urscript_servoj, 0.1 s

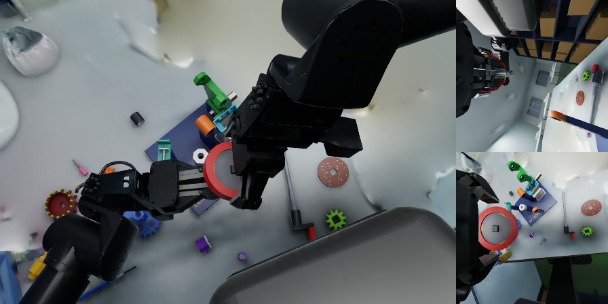R joints -88 -38 86 -122 53 -68 31, 271 -6 325, -5 39 -92, -94 29 18, 107. L joints -13 45 -50 -102 -128 9 65, 269 9 288, -27 -95 18, 93 -31 -19, 11. Camera 164 42 907, 23 -9 -97, -36 -93 0
servoj([-1.5315, -0.6546, 1.4953, -2.1233, 0.9186, -1.1795, 0.5332]) # right
rq_move(0) # right
servoj([-0.2278, 0.7803, -0.8760, -1.7859, -2.2260, 0.1511, 1.1292]) # left
rq_move(228) # left

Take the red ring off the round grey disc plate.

servoj([-1.5187, -0.6476, 1.5015, -2.1180, 0.9315, -1.1730, 0.5346]) # right
rq_move(1) # right
rq_move(255) # left
